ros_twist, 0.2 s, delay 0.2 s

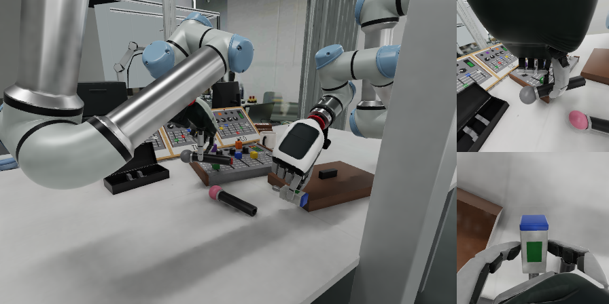R 48 50 71, 17 4 -98, -25 97 0, 31, tips 27 106 205, 30 151 206, 11 102 144, -14 105 142, -31 108 141. L 343 178 122, -7 12 -99, 68 -72 -14, 29, tips -30 97 212, -32 141 212, -14 98 148, 10 103 143, 26 109 141. Camera -361 557 398, 78 -54 -31, -57 -82 0

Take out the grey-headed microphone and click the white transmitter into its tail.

right_twist: {linear: {x: 0.000, y: 0.000, z: 0.000}, angular: {x: 0.00, y: 0.00, z: 0.00}}
right_gripper: {position: 0.000}
right_thumb: {thumb_x: 0.000, thumb_y: 0.000, thumb_z: 0.000}
right_index: {index_x: 0.000, index_y: 0.000, index_z: 0.000}
right_middle: {middle_x: 0.000, middle_y: 0.000, middle_z: 0.000}
right_ring: {ring_x: 0.000, ring_y: 0.000, ring_z: 0.000}
right_little: {little_x: 0.000, little_y: 0.000, little_z: 0.000}
left_twist: {linear: {x: -0.181, y: -0.127, z: -0.044}, angular: {x: -0.22, y: -0.21, z: -0.83}}
left_gripper: {position: 0.000}
left_thumb: {thumb_x: 0.000, thumb_y: 0.000, thumb_z: 0.000}
left_index: {index_x: 0.000, index_y: 0.000, index_z: 0.000}
left_middle: {middle_x: 0.000, middle_y: 0.000, middle_z: 0.000}
left_ring: {ring_x: 0.000, ring_y: 0.000, ring_z: 0.000}
left_little: {little_x: 0.000, little_y: 0.000, little_z: 0.000}
